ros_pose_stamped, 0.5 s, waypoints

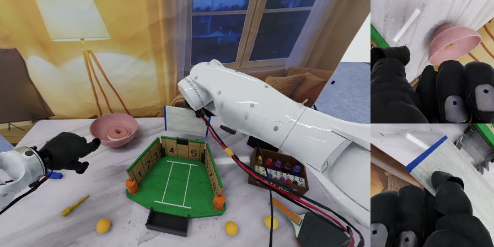R 635 -55 213, -5 -19 -98, -99 17 1, 5, tips -46 -122 186, -38 -133 191, -50 -116 104, -25 -109 113, -14 -106 107. L 464 294 195, 26 -14 -96, 96 -11 27, 32, tips -24 117 209, -10 148 210, -23 116 122, -2 109 119, 11 106 111. Camera 164 -9 619, 72 1 -69, 0 -100 -2
right_pose: {position: {x: 0.6353, y: -0.0549, z: 0.2135}, orientation: {x: 0.643, y: -0.760, z: 0.058, w: 0.079}}
right_gripper: {position: 0.0045}
right_thumb: {thumb_x: -0.0463, thumb_y: -0.1220, thumb_z: 0.1865}
right_index: {index_x: -0.0375, index_y: -0.1332, index_z: 0.1913}
right_middle: {middle_x: -0.0499, middle_y: -0.1160, middle_z: 0.1038}
right_ring: {ring_x: -0.0255, ring_y: -0.1088, ring_z: 0.1129}
right_little: {little_x: -0.0141, little_y: -0.1065, little_z: 0.1074}
left_pose: {position: {x: 0.4638, y: 0.2942, z: 0.1953}, orientation: {x: 0.744, y: 0.652, z: 0.052, w: 0.140}}
left_gripper: {position: 0.0325}
left_thumb: {thumb_x: -0.0238, thumb_y: 0.1173, thumb_z: 0.2092}
left_index: {index_x: -0.0100, index_y: 0.1477, index_z: 0.2097}
left_middle: {middle_x: -0.0233, middle_y: 0.1164, middle_z: 0.1218}
left_ring: {ring_x: -0.0024, ring_y: 0.1095, ring_z: 0.1193}
left_little: {little_x: 0.0112, little_y: 0.1061, little_z: 0.1114}

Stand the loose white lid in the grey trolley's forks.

right_pose: {position: {x: 0.6373, y: -0.0509, z: 0.1915}, orientation: {x: 0.638, y: -0.762, z: 0.072, w: 0.091}}
right_gripper: {position: 0.0000}
right_thumb: {thumb_x: -0.0466, thumb_y: -0.1220, thumb_z: 0.1865}
right_index: {index_x: -0.0376, index_y: -0.1335, index_z: 0.1915}
left_pose: {position: {x: 0.4638, y: 0.2940, z: 0.1951}, orientation: {x: 0.744, y: 0.651, z: 0.053, w: 0.138}}
left_gripper: {position: 0.0337}
left_thumb: {thumb_x: -0.0236, thumb_y: 0.1174, thumb_z: 0.2091}
left_index: {index_x: -0.0094, index_y: 0.1464, index_z: 0.2090}
